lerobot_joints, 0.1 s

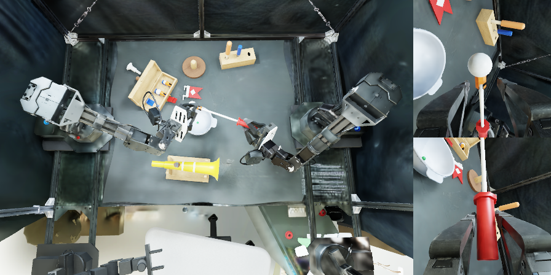R joints 46 1 52 -78 82 78, -23 -159 160, 71 66 -24, 45 -16 88, 21. L joints -21 11 22 -112 -67 -30, 29 23 172, 73 -46 -50, 48 -17 86, 35. Camera -266 -8 1058, 21 -1 -98, -1 -100 1
{"right_j1.pos": 46.2, "right_j2.pos": 1.1, "right_j3.pos": 51.6, "right_j4.pos": -78.3, "right_j5.pos": 81.6, "right_j6.pos": 78.4, "right_grip.pos": 35, "left_j1.pos": -20.8, "left_j2.pos": 10.6, "left_j3.pos": 21.6, "left_j4.pos": -112.2, "left_j5.pos": -66.7, "left_j6.pos": -30.4, "left_grip.pos": 58}

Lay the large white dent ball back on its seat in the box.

{"right_j1.pos": 46.2, "right_j2.pos": 1.1, "right_j3.pos": 51.6, "right_j4.pos": -78.3, "right_j5.pos": 81.6, "right_j6.pos": 78.4, "right_grip.pos": 0, "left_j1.pos": -19.4, "left_j2.pos": 12.1, "left_j3.pos": 21.3, "left_j4.pos": -111.8, "left_j5.pos": -65.3, "left_j6.pos": -30.6, "left_grip.pos": 56}
